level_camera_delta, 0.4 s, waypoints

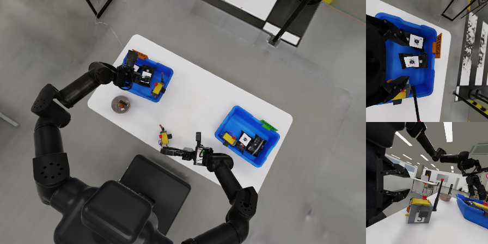R -112 1025 27, -98 9 15, 13 96 23, 40. L -252 1048 470, 18 89 42, 93 -2 -36, 99. Camera 1152, 0 98 17, 100 0 0

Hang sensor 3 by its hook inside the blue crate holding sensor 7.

R500500500500500500501 L512504524501494501499
